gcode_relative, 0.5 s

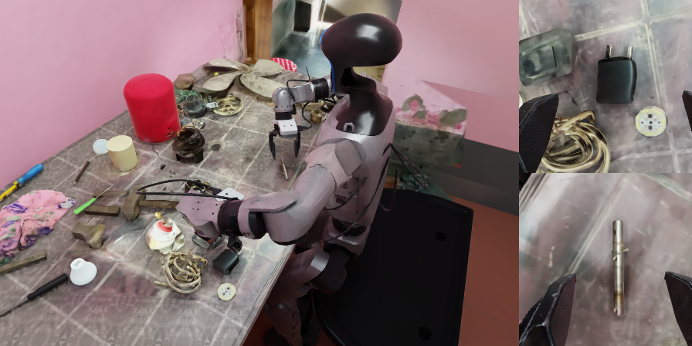R 196 -110 56, -28 41 -87, 84 55 -1, 60. L 188 268 102, -7 -33 -94, -98 19 0, 81. Camera -98 658 769, 32 -65 -69, -89 -45 0

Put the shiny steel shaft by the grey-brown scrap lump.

T1 G91 G1 X1.4 Y0.9 Z-17.6 A0.2 B-0.3 C0.7 S32.3
T2 G91 G1 X0.0 Y0.0 Z0.0 A0.0 B0.0 C0.0 S82.2
